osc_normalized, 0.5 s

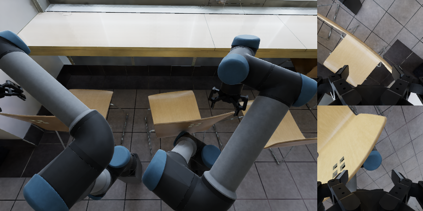R 134 -249 154, -30 -6 -95, -51 -83 21, 85. L 144 653 186, 8 1 -100, -60 80 -4, 85. Camera -192 48 684, 55 -1 -83, 0 -100 1

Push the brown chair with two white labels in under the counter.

[0.000, -0.002, 0.007, 0.000, 0.000, 0.000, -1.00, -0.411, 0.217, -0.609, 0.149, -0.438, -0.652, -1.00]
